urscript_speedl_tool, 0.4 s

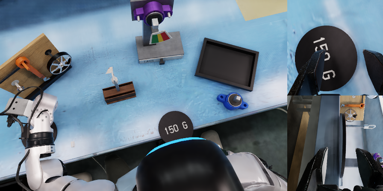R 157 720 44, -90 0 44, -1 -100 -1, 38. L -369 671 111, -59 80 -11, 8 19 98, 50. Camera 720, 0 96 28, 100 0 0

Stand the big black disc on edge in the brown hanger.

speedl(in_tool([-0.001, -0.001, 0.050, 0.00, 0.00, 0.00]), a=5) # right
rq_move(136) # right
speedl(in_tool([0.000, 0.000, 0.000, 0.00, 0.00, 0.00]), a=5) # left
rq_move(99) # left
